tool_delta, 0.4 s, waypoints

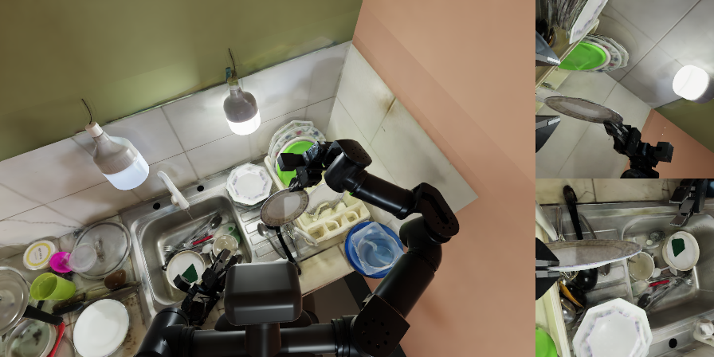R 75 893 436, -41 90 -13, -24 3 97, 4. L -149 1033 242, 55 -26 79, 56 -58 -58, 48. Camera 1194, -1 88 47, 100 2 0

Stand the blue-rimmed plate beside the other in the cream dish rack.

R381491463468457478496 L500500500500500500501
